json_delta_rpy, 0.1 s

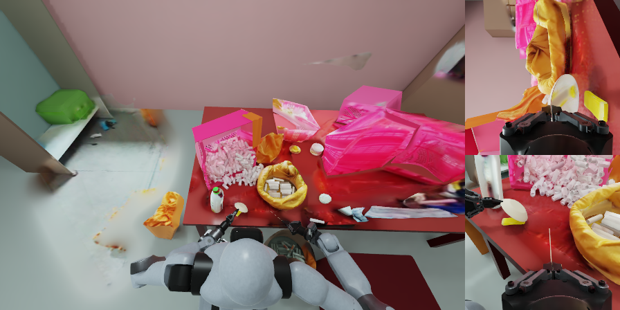R 329 -291 112, 58 57 -58, 70 -71 0, 1. L 407 -8 85, 78 -62 -6, -5 3 -100, 3. Camera -79 45 1294, 62 0 -78, 2 -100 2

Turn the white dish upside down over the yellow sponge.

{"right": {"grip": 0.00}, "left": {"position": {"x": -0.1, "y": -0.1, "z": -3.6}, "grip": 0.00}}
